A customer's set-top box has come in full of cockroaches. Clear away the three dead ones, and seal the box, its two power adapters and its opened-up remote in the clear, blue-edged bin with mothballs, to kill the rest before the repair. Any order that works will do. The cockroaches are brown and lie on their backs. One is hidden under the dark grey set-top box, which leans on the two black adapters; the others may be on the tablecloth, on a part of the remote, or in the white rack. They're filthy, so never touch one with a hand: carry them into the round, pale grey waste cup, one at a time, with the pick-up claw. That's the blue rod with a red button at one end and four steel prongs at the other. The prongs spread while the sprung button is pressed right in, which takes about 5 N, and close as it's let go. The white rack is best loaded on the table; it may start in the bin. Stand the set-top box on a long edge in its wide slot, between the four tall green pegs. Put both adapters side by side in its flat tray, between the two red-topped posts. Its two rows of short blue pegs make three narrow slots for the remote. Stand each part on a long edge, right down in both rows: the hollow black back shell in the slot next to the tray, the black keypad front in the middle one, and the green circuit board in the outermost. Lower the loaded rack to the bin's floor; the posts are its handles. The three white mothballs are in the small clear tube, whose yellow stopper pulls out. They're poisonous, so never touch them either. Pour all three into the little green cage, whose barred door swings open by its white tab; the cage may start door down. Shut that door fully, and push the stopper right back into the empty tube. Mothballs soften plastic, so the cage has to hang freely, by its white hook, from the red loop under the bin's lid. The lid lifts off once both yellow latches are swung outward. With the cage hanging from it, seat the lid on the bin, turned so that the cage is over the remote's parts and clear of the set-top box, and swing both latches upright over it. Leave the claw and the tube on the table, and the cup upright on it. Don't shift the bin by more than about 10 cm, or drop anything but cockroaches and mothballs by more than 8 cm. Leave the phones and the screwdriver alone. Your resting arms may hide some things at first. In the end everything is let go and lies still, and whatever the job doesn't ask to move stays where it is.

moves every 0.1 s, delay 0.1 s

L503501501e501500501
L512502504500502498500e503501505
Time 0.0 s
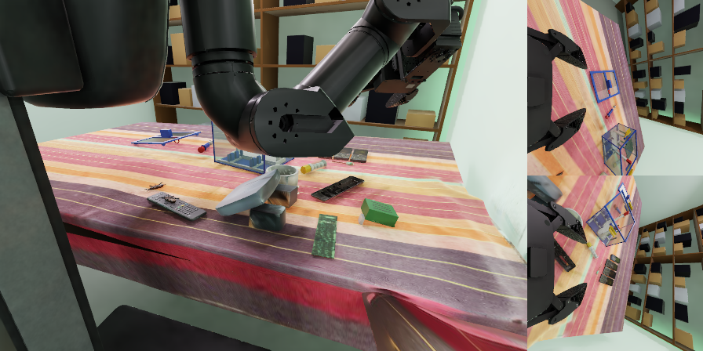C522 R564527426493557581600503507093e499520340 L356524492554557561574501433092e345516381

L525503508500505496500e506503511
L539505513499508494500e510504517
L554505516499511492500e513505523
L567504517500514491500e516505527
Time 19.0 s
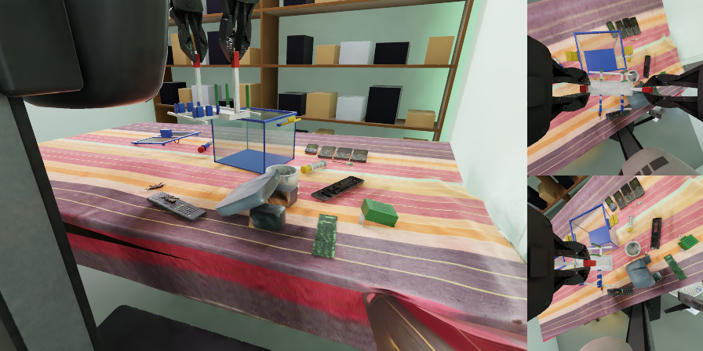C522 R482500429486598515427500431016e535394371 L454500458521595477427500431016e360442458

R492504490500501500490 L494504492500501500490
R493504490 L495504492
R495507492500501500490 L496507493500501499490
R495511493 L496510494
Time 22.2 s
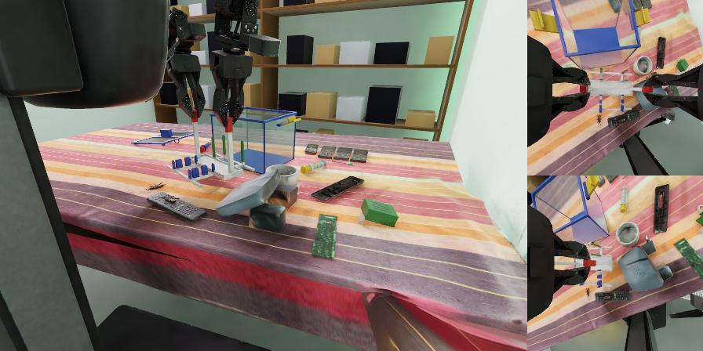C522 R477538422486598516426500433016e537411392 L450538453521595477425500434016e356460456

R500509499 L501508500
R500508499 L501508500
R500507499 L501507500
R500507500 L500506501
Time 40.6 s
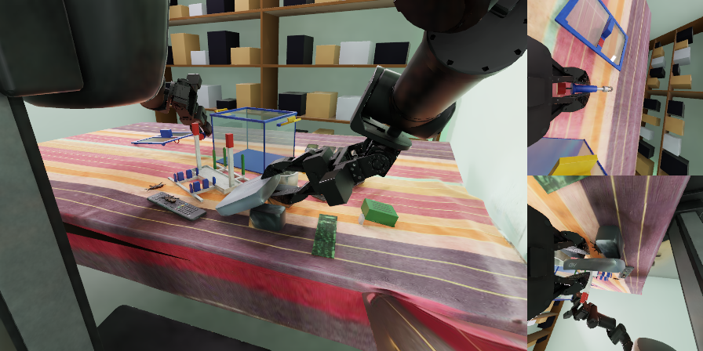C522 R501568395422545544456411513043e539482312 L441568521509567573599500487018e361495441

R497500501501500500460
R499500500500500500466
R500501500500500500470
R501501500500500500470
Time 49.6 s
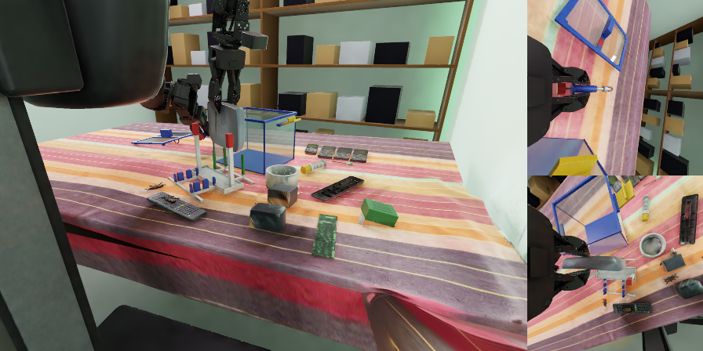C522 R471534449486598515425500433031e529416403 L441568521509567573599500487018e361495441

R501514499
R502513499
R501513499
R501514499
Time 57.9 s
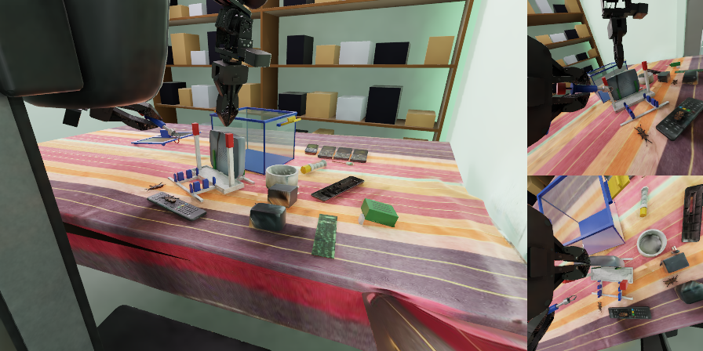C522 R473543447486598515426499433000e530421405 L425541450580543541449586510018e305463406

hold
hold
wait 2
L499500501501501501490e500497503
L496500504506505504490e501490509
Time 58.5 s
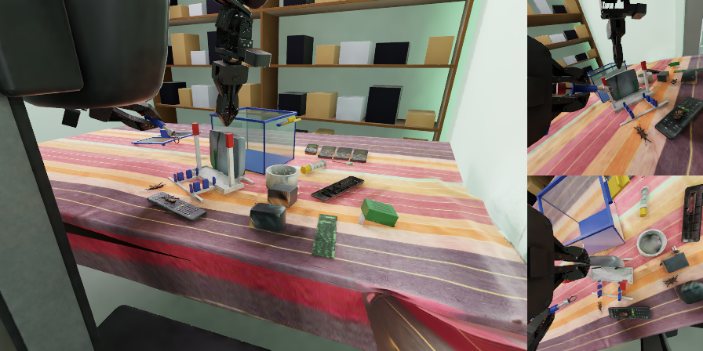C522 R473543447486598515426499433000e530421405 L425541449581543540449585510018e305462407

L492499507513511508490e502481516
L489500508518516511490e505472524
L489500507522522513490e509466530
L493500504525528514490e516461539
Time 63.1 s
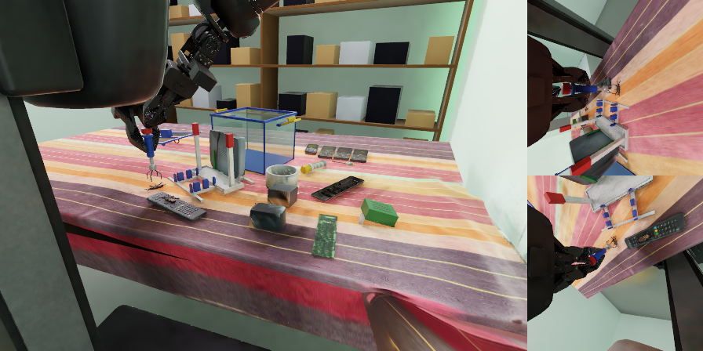C522 R425538422435576498436444448000e535439406 L427554421544576451574500567018e362429456

R502503500
R502501499
R502500499
R502500499
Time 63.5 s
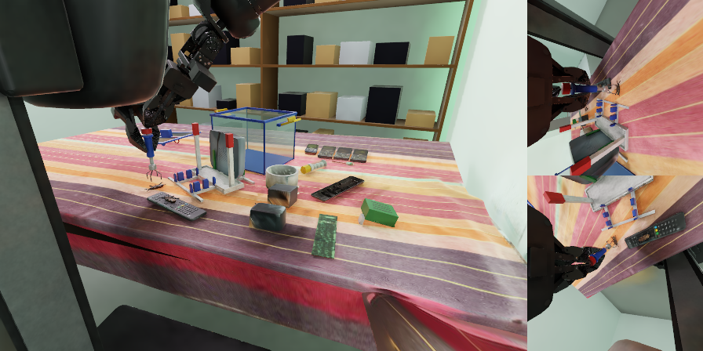C522 R425538422435576498436444448000e535439406 L427554421544575451574500567018e362429456

R502501500
R502501500
R502501500
R502501500
R502501500
R501501500
hold
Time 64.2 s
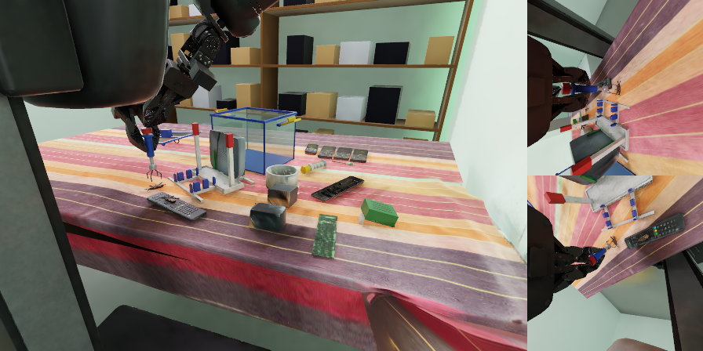C522 R425538422435576498436444448000e535439406 L427554420544575451574500567018e362429456

hold
R502507500 L501506500
R503513500 L502512500
R504515499 L502514499
R502516499 L501515499
R501517499 L500515499
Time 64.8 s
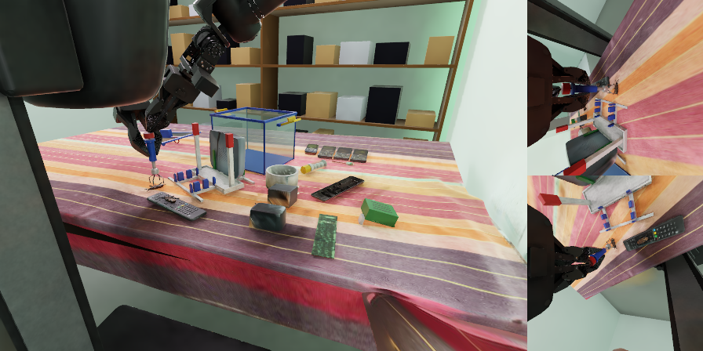C522 R426542422435576498436444447000e535441406 L428557421544575451574500567018e363432457

R500511499 L499510499
R501508499 L500507499
R501507500 L500506500
R500501500 L499504500
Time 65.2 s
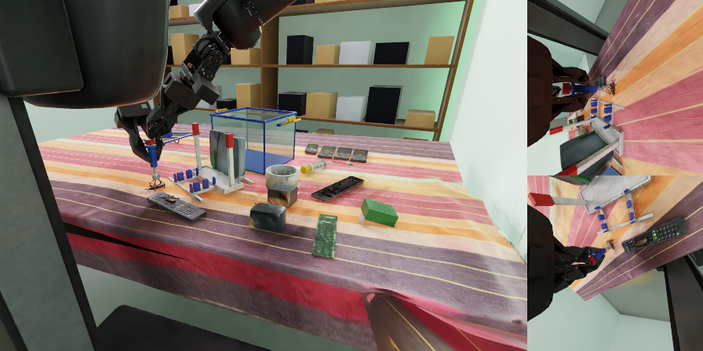C522 R426546422435576498436444447000e534443407 L428561421544575451574500567018e364435458

R501496500
R501492499
R500489500
R498488501 L499501500
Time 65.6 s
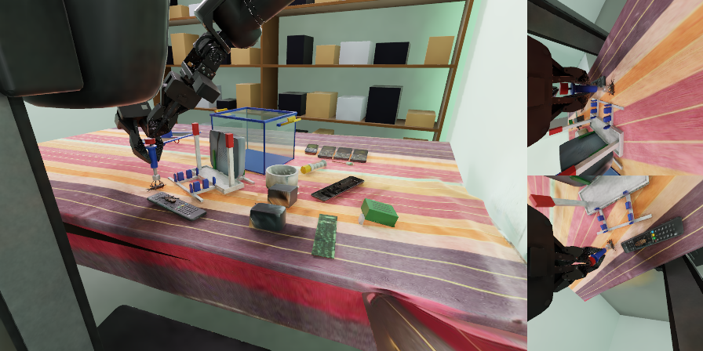C522 R427544422436577498435445448000e534442406 L429561420544575451574500567018e364436458

R498489501 L499499500
R498487501 L499494500
R498484501 L499490501
R497481502 L498488501
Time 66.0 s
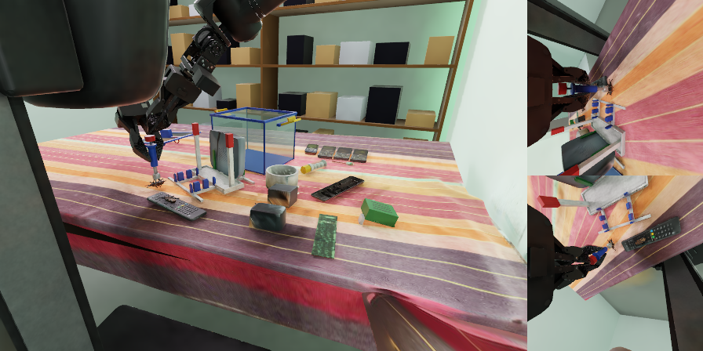C522 R427541421436577498435445448000e535440406 L429559420544575451575500567018e364435458

R498482501 L497489501
R498484501 L497490501
R498484501 L497490501
R497483501 L498489501
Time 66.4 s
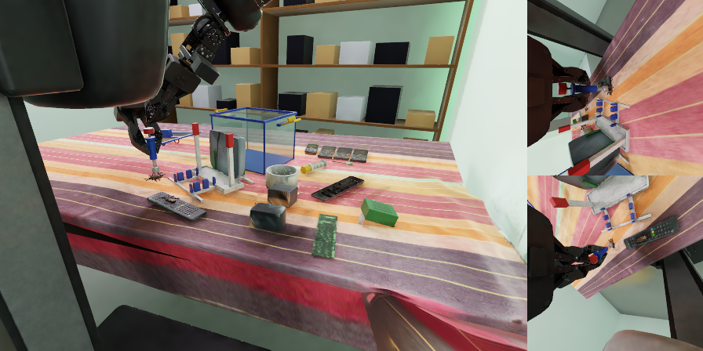C522 R427535421436577498435445448000e536436404 L429555420544575451575500567018e363430457

R498482502 L498489501
R498482502 L498489501
R498483502 L497490501
R497484501 L497490502
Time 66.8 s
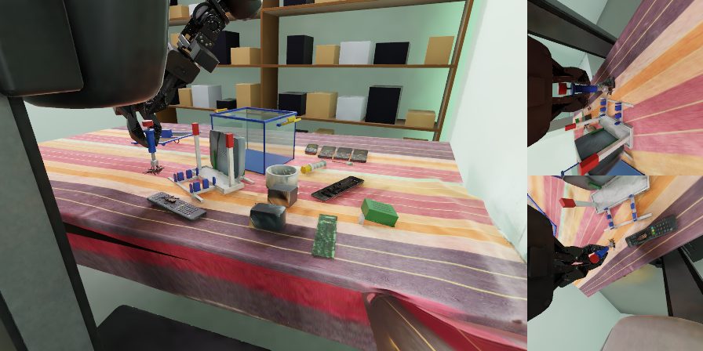C522 R427529422436577498435445448000e537432403 L429550420544575451575500567018e362426455

R498483501 L498490502
R498482501 L498489501
R498482501 L498488500
R498484501 L498490501
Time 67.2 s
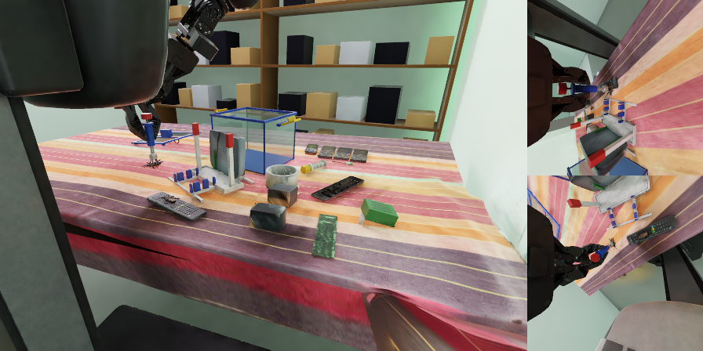C522 R427523422436577498435445448000e537429402 L429545420544575451575500567018e361422454

R498490501 L498495501
R498495501 L498499501
R498497500 L498500500
R498498500 L498501501
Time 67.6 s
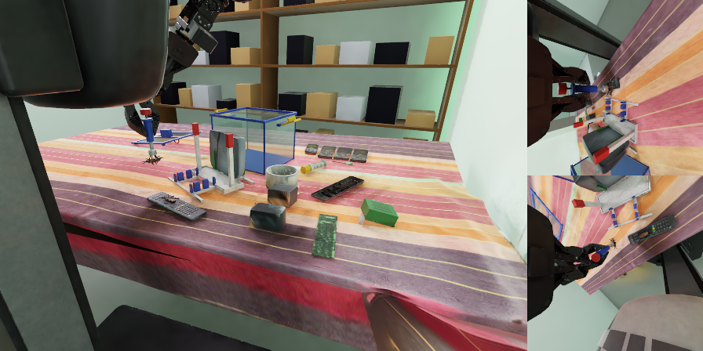C522 R427521422436577498435445448000e537427401 L429543420544575451575500567018e360420453

R498498500 L498501501
L498501501
L498501501
L498501501
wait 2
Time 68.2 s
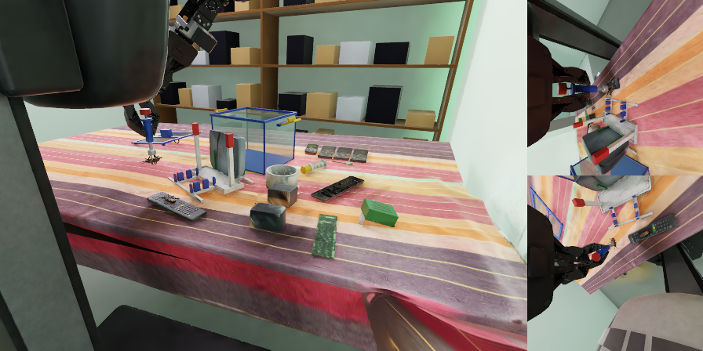C522 R426520422436577498435444448000e537427400 L428543420544575451574500567018e360420453

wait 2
R502500503e500499500
R508500508501500501500e503498496
R518500517503499501500e508497490
R530501523505499502500e512496485
R539501528506500502500e515495479
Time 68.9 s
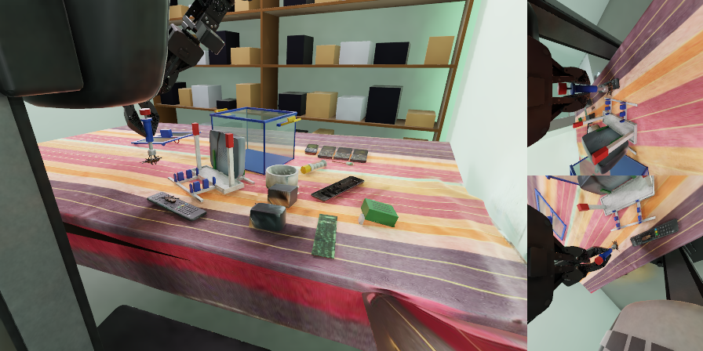C522 R430519426434575499438445445000e539426398 L428543420544575451574500567018e360420453

R550502528505500501500e517496475
R559502526505499500500e518497472
R569504522504499499500e519497469
R575505515e518499467
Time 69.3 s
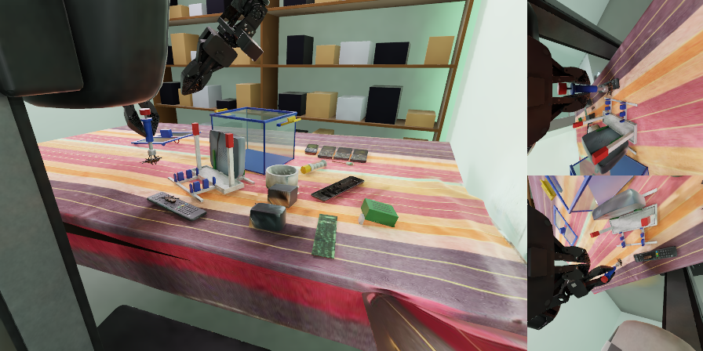C522 R450519436432573503441447439000e546425388 L428543420544575451574500567018e360420453

R580506508501501498500e517501465
R581506500499502497500e516503465
R579507492497502497500e514505467
R573506488496503497500e511506470
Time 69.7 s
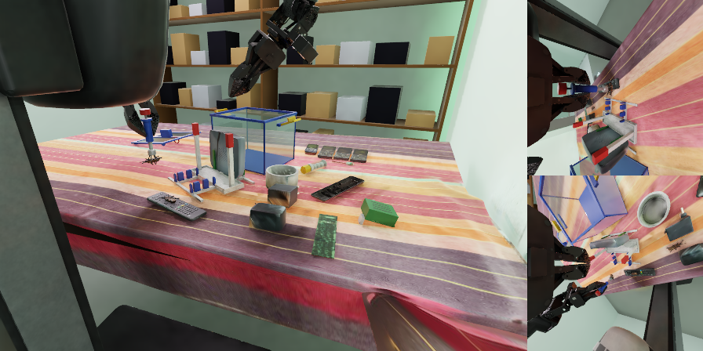C522 R481521437434575502440449438000e553425375 L428543420544575451574500567018e360420453

R566507483494504498500e509507472
R557505481494504499500e508508476
R546505482495503499500e506507480
R533504485496503499500e504506485
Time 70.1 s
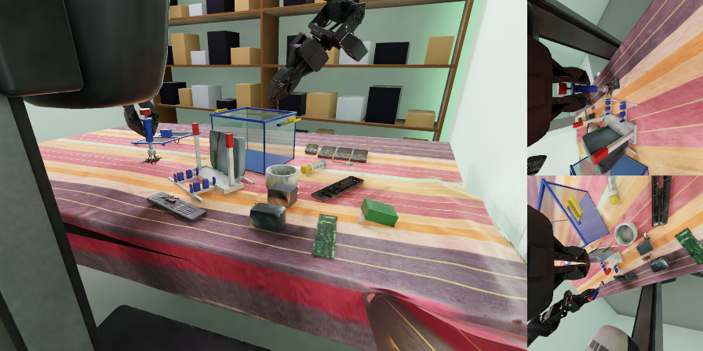C522 R506523430435576499437446444000e556428364 L428543420544575451574500567018e360420453

R520503490497502499500e502504492
R509502496e501502497
R503501499
hold
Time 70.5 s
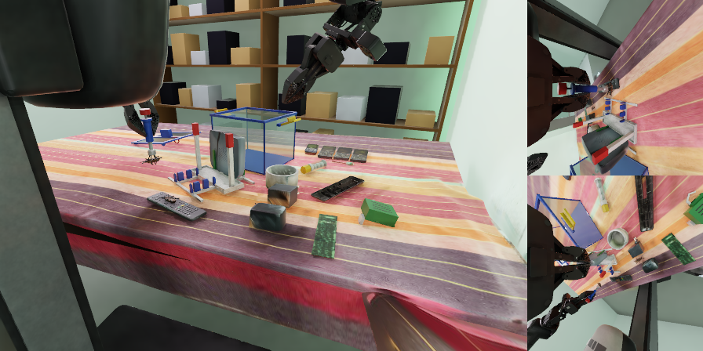C522 R513524427436577498435445447000e557429361 L428543420544575451574500567018e360420453

R501501499
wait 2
R501501499
R501501499
hold
L506501500e503501501
L521502502501499500490e510505504
L542502501501499500490e519511507
L560499496499498500490e527517510
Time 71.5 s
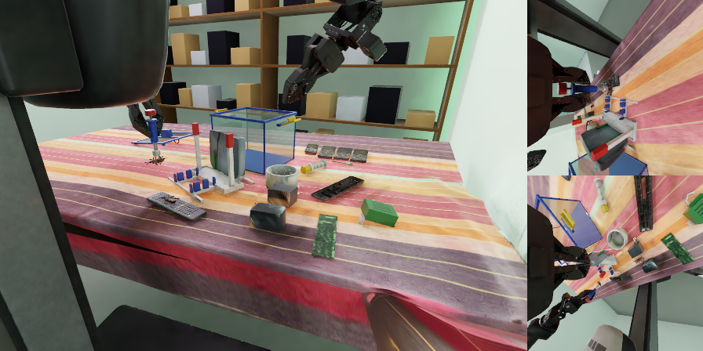C522 R513524427436577498435445447000e557429361 L433544422544576453573500569018e362421454

L572494486497498499490e532522510
L577488475494498499490e533524509
L575480466491497499490e532525507
L565475462491498498490e528523505
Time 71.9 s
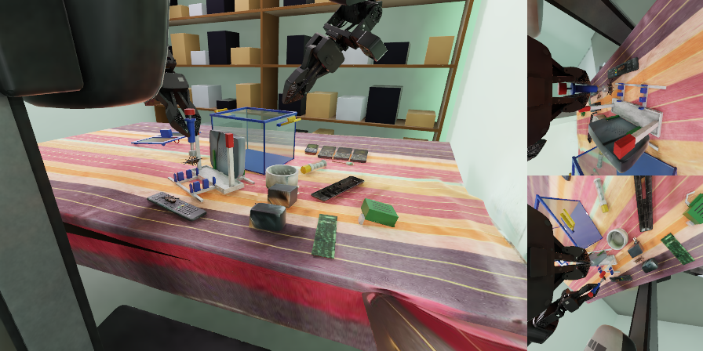C522 R513524427436577498435445447000e557429361 L460542417546574451568506573018e373429457

L550476465492499498490e522518503
L531483475494500499490e514512501
L514492488497500499490e507506500
L504497496
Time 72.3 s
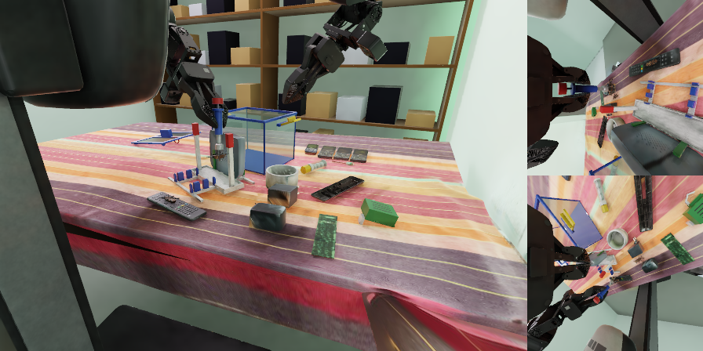C522 R513524427436577498435445447000e557429361 L477535407548569445567512573018e381435459

L501499498
L501500498
L501500498
L501500498
L501500498
L501500498
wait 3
L510504506502498500490e505504500
L536513520506492500490e517517500
L564520534509484499490e531532498
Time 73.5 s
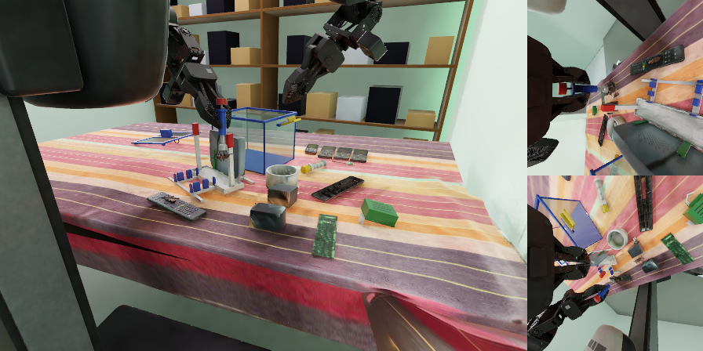C522 R513524427436577498435445447000e557429361 L481536408550570448564510576018e384438458

L581520538509479499490e540543494
L579517535507477500490e541546490
L564510525504479500490e535541487
L539505513501486500490e522527490
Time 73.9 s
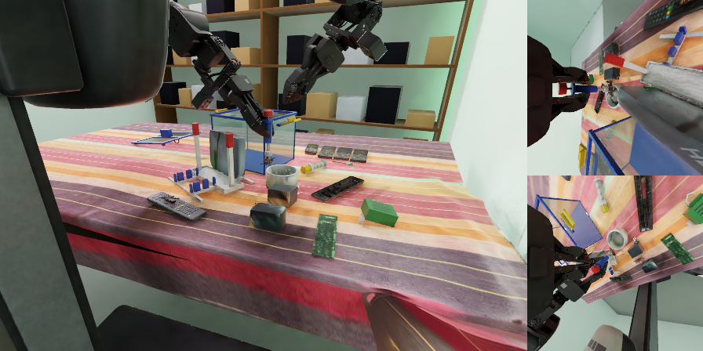C522 R513524427436577498435445447000e557429361 L509545424561575474539500592018e397452457

L517501503499495500490e509512495
L504500500
hold
hold
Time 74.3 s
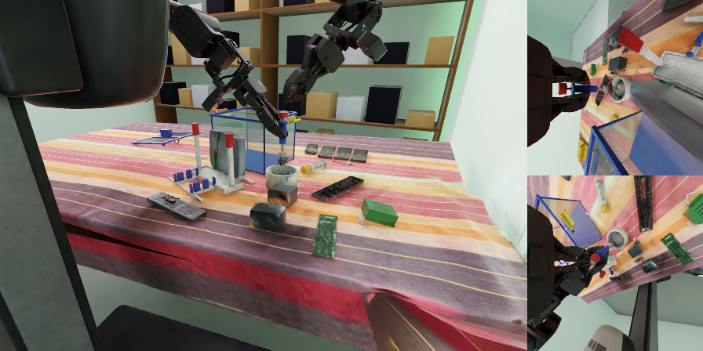C522 R513524427436577498435445447000e557429361 L516546426563575479532500595018e401458454

hold
R500506500
R500512500
R500512500
R500512500
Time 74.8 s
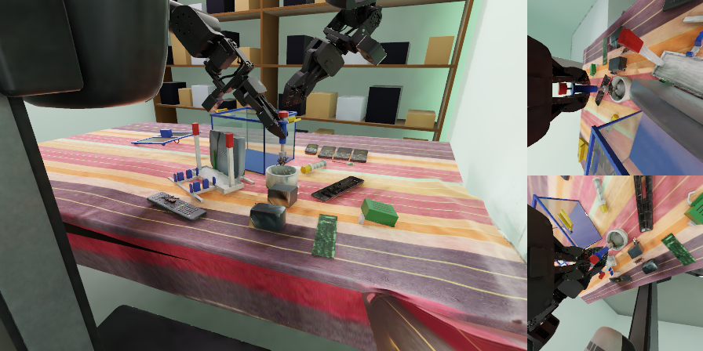C522 R513527427436577498435445448000e558430361 L516546426563575479532500595018e401458454

R500512500
R500513499
R501510499
R501506499 L501498500
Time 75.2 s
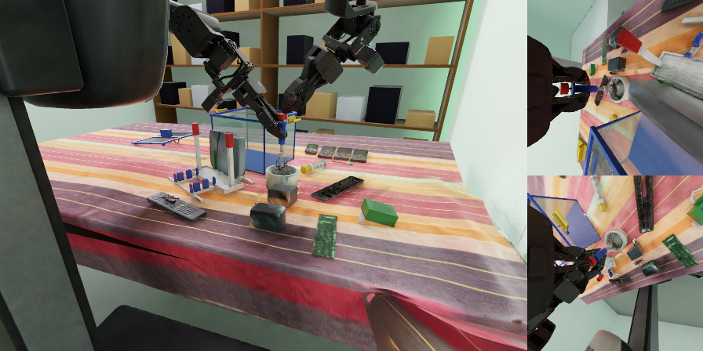C522 R513530427436576498436444447000e558431363 L515546426562576479532500595018e401458454

R502504499 L501498500
R502503499 L501498500
R502502499 L502499501
R502502499 L502499500
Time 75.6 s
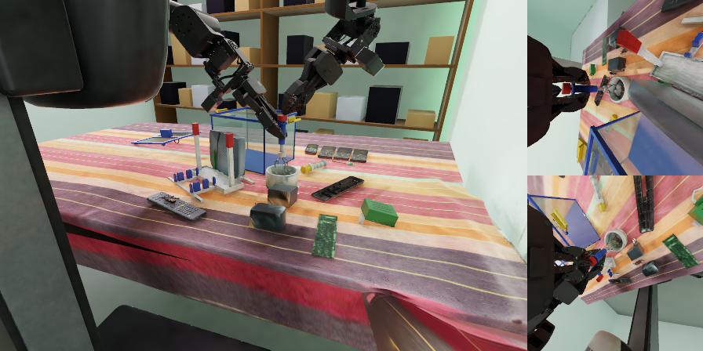C522 R513531427435576498436444447000e558432363 L515546426562576479532500595018e401458454

R502501499
R502495499
R501490499
R501487499
R500485500
R500484501
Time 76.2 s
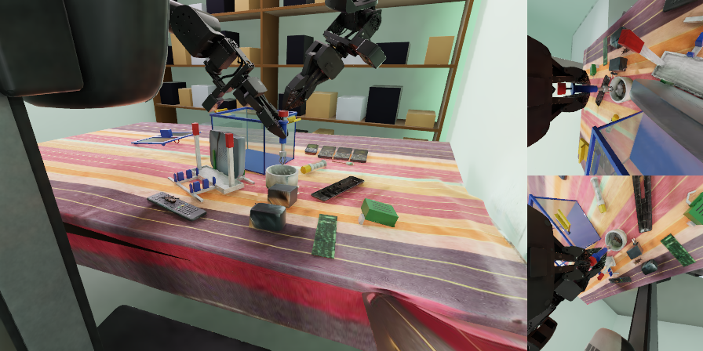C522 R513527427436577497435445448000e558430362 L516545426563575479532500595018e401458454

R499484501 L498502501
R499489501 L498502501
R498494501 L498502501
R499498501 L499501501
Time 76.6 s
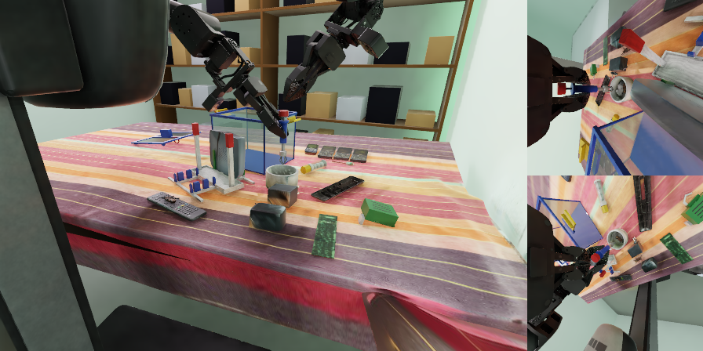C522 R513523427436577497435445448000e557429360 L516545426563575479532500595018e401458454

R499498501 L499501500
L499501500
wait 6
L496501499501501500490e498498501
L486500494504505499490e492491504
L472500487506510497490e484483508
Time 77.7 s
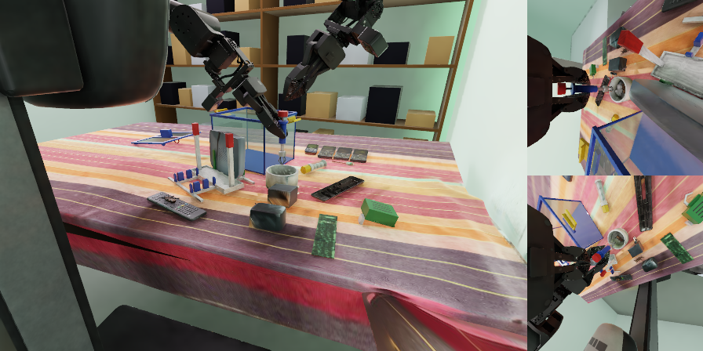C522 R513522427436577498435445448000e557429360 L515545426562575479533498594018e400456455

L458499479507514497490e477476509
L445500471506515498490e473473509
L441496465503515498490e471472507
L441494463500513498490e472473505
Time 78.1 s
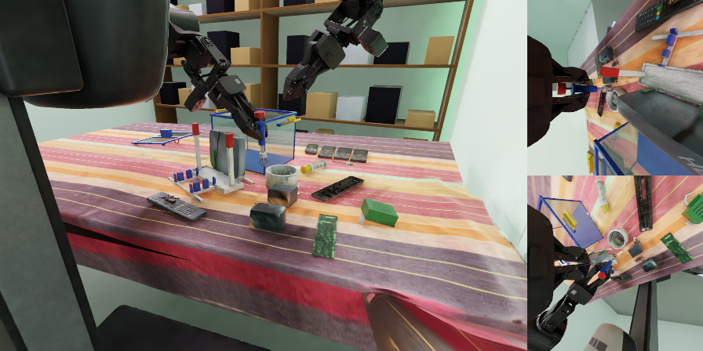C522 R513522427436577498435445448000e557429360 L499544416562574474550489586018e392448458

L451493468499510498490e477478503
L467495478498506500490e485486501
L485498491e493494500
L496499499
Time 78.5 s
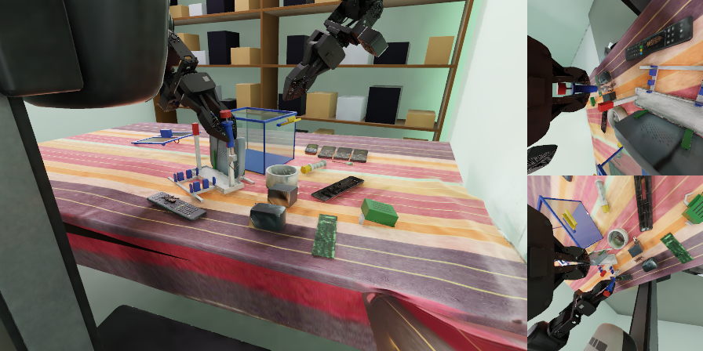C522 R513522427436577498435445448000e557429360 L483542405560573466560489580018e384441459

hold
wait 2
L488505500e493500501
L458518500500499503490e479499502
L425529496499497507490e463498502
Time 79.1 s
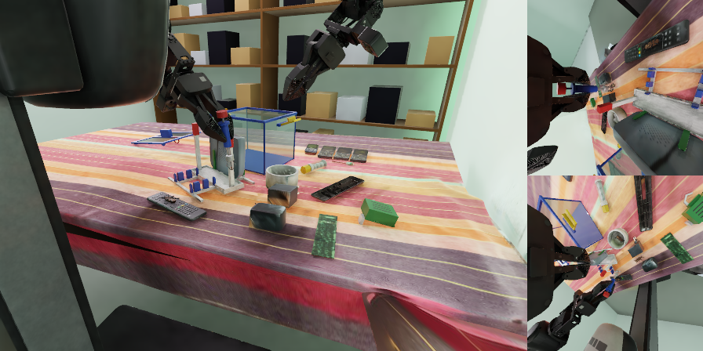C522 R513522427436577498435445448000e557429360 L478543405560573465560489579018e381440459

L410527485496496508490e453498500
L419516477493495507490e455498497
L447506479494495505490e469499497
L477501490497497502490e486500498
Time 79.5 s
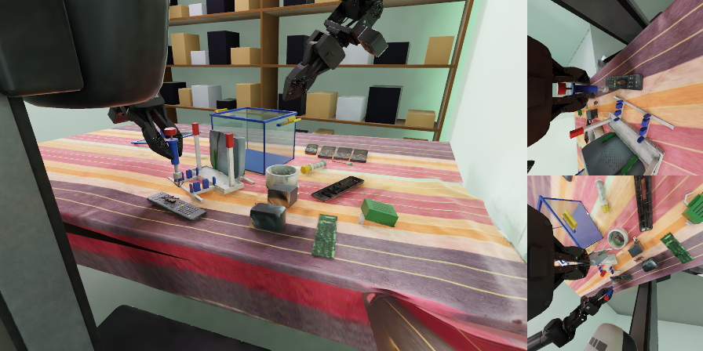C522 R513522427436577498435445448000e557429360 L449551399555576464556498583018e367439459

L495500497
hold
hold
hold
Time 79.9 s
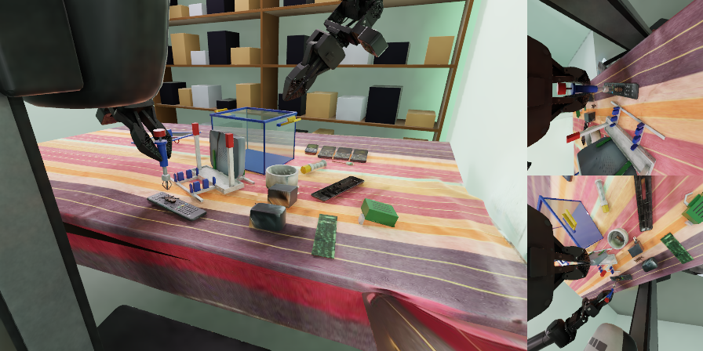C522 R513522427436577498435445448000e557428361 L445551397555576464555500584018e364439458

R492501501500498500500e499498504
R472504503502493499500e495492517
R443508503503486497500e489485534
R417513493502480497500e481482550
R398517478501477499500e473484561
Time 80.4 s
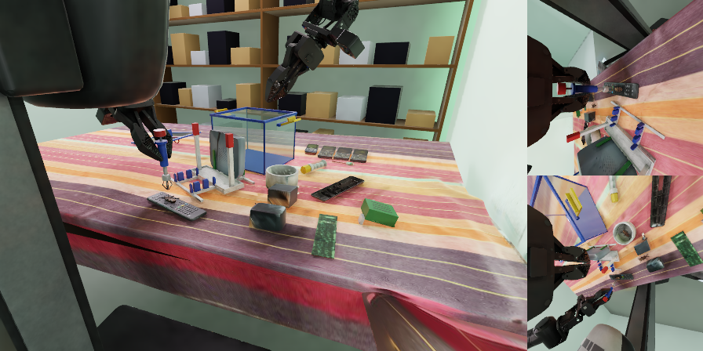C522 R497524429439579493441449438000e554425370 L445551397555576464555500584018e364439458

R392520458498477500500e466489564
R398519441496479501500e462496561
R413515434495482502500e462501552
R436511438495486502500e468504540
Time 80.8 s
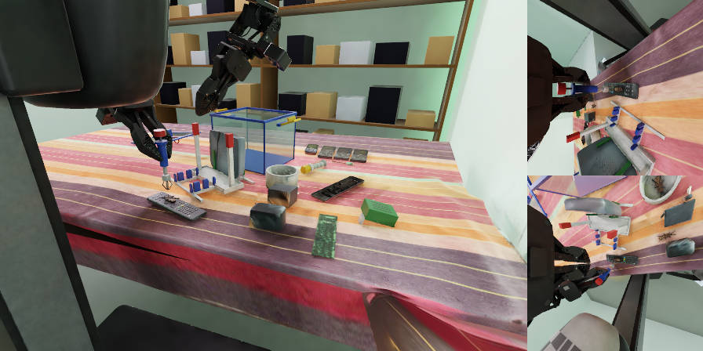C522 R456530413444579475461448424000e541420393 L445551397555576464555500584018e364439458

R463506458497491501500e479504525
R486503481498497500500e491502510
R497501496
hold
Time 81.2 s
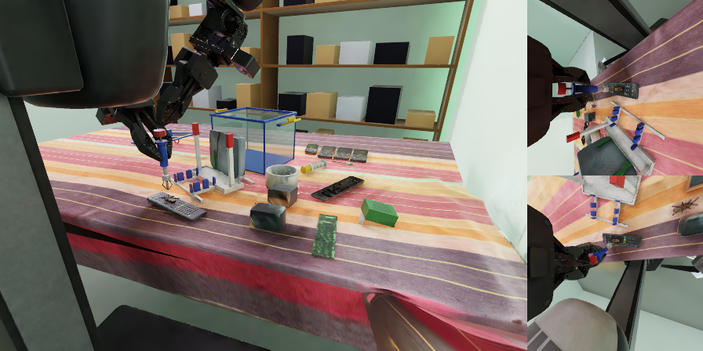C522 R443532399446577466470444422000e533421402 L445551397555576464555500584018e364439458

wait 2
R500503500
R500505500
R500505501
R500505501
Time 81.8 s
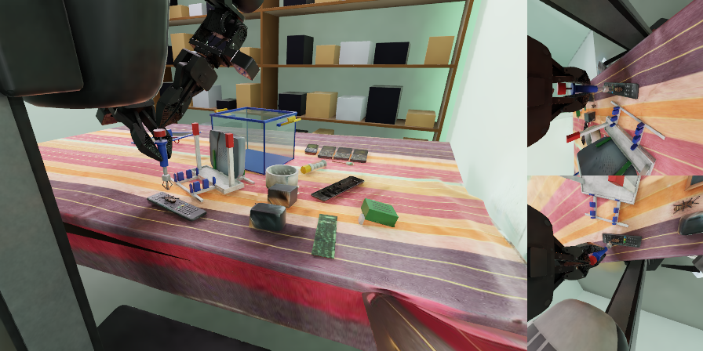C522 R443533398446577466470444423000e533422403 L445551397555576464555500584018e364439458

R500506501
R501506500
R501506500
R502507500
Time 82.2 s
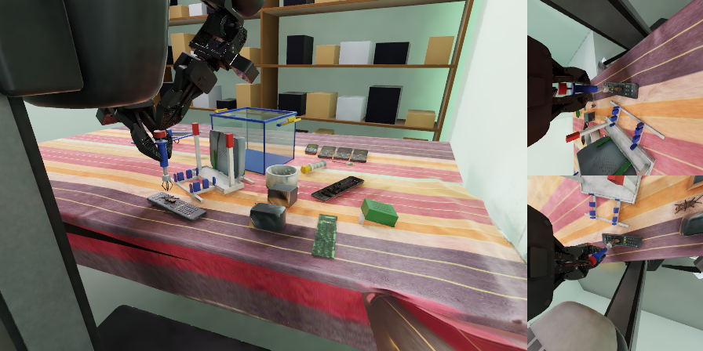C522 R442535399445576466470444423000e533423403 L445552398555576464555500584018e364439458

R502507500
R502507500
R502505500
R502503500
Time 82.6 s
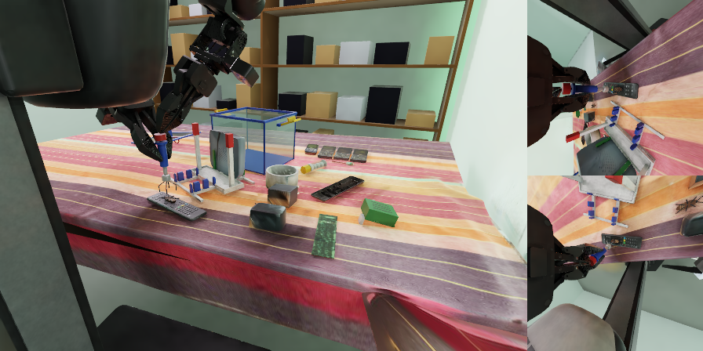C522 R442536399445576466470444423000e532424404 L445552398555576464555500584018e364439458

R502502500
R502501500
R502499500
R502499500
R502500500
R502501500
R502501500
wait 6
R502506500 L501506500
R503512500 L502511500
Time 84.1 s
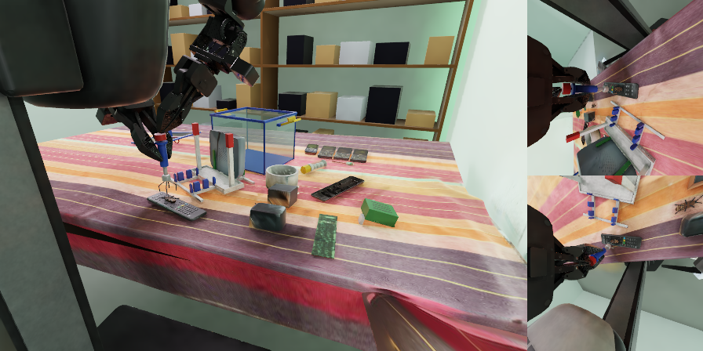C522 R443537399446577466470444423000e532424404 L445552398555576464555500584018e364440458

R502511500 L501511499
R500512500 L501511499
R499514500 L501513500
R499510500 L500509500
